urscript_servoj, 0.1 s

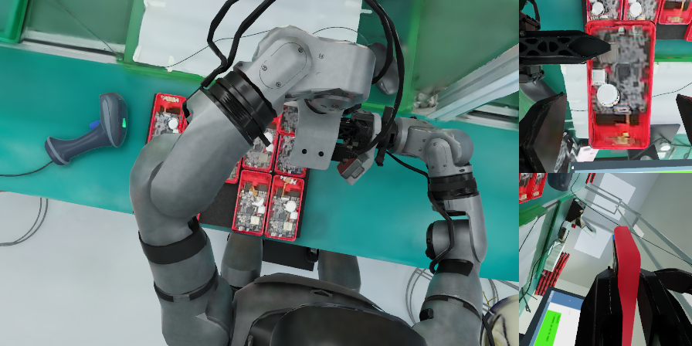R joints -55 -28 26 30 -102 -60 -53, 289 38 173, -5 100 4, -45 -6 89, 14. L joints -134 38 -114 30 -30 -51 -82, 302 53 237, 11 6 -99, -4 100 5, 79. Camera 161 91 724, 6 2 -100, 19 -98 -1
servoj([-0.9671, -0.4817, 0.4482, 0.5195, -1.7766, -1.0388, -0.9315]) # right
rq_move(211) # right
servoj([-2.3405, 0.6700, -1.9928, 0.5258, -0.5189, -0.8904, -1.4278]) # left
rq_move(2) # left

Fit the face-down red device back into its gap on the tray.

servoj([-0.9627, -0.4837, 0.4417, 0.5226, -1.7756, -1.0363, -0.9377]) # right
rq_move(255) # right
servoj([-2.3421, 0.6700, -1.9944, 0.5247, -0.5194, -0.8904, -1.4266]) # left
rq_move(0) # left
